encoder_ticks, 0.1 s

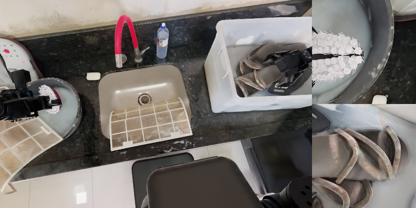R joints -57 -88 57 -92 -8 -10 84, 405 -492 184, 7 17 -98, 97 22 10, 102. L joints 52 110 36 -86 123 53 17, 462 474 104, 31 -2 -95, 6 -100 4, 53. Camera 174 47 775, 30 -5 -95, -17 -99 0
1403,1050,2695,998,1960,1933,3000,102,2642,3302,2460,1075,3453,2647,2239,53

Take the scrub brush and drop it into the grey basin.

1410,1047,2699,1013,1956,1916,2990,102,2704,3348,2449,1116,3469,2610,2235,19
